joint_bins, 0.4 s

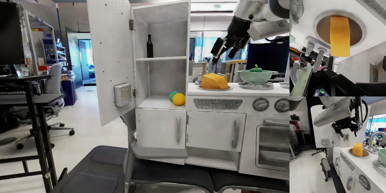R joints -19 15 8 -122 -40 175 20, 702 -92 134, 61 -13 -78, -4 98 -20, 83. Camera 230 390 130, 93 -29 -23, -30 -95 -4

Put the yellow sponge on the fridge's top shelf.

110 139 141 136 135 127 107 237
